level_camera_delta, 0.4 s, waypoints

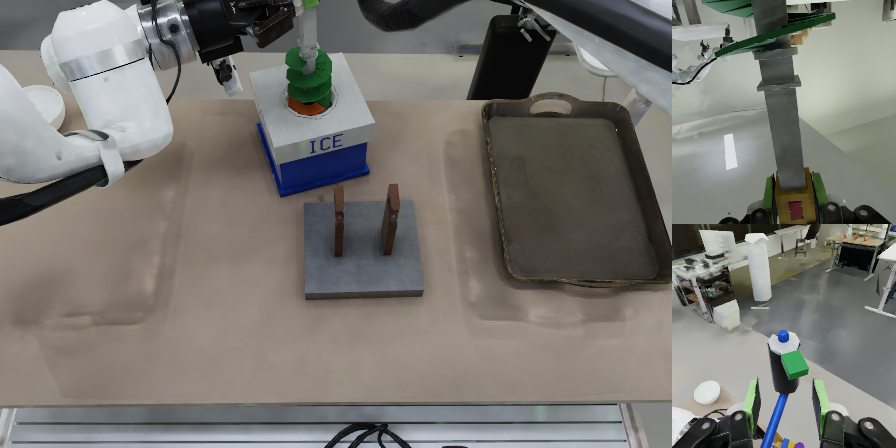R -21 237 680, -61 34 72, 76 1 65, 47. L -33 503 666, 94 -11 33, -33 -1 94, 31. Camera 858, 1 86 51, 100 -2 0

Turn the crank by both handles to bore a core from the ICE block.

R484507516500499500501 L500500500500500500469
